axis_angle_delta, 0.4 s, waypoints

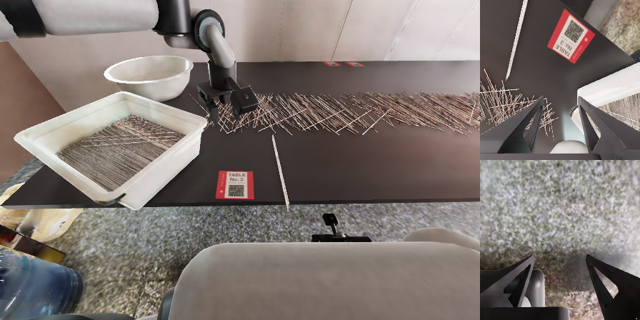R 304 -290 -351, 37 0 -93, 0 -100 0, 89. L 442 94 152, 1 0 -100, -50 87 -1, 57. Base. Camera 64 61 389, 70 0 -71, -1 -100 0

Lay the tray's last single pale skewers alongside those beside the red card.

right position: 0.0 0.0 0.0
left position: 1.6 13.6 0.6; rotation: 0.01 0.00 1.00 25.4; gripper: 5.8
base: 0.0 0.0 0.0
